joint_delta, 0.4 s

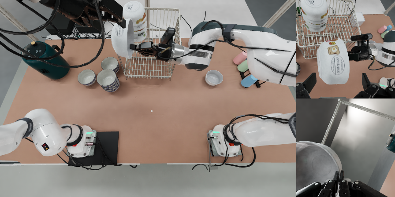R joints 18 -3 29 -125 135 120 -74, 348 92 534, 3 97 22, 40 19 -90, 6. L joints -50 -30 -6 -103 1 108 -42, 280 127 683, 38 -44 -82, -31 -89 33, 89. Camera -55 18 936, 36 1 -93, -1 -100 -2

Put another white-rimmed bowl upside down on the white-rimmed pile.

R500491499494500500502494 L502506497507500497500501
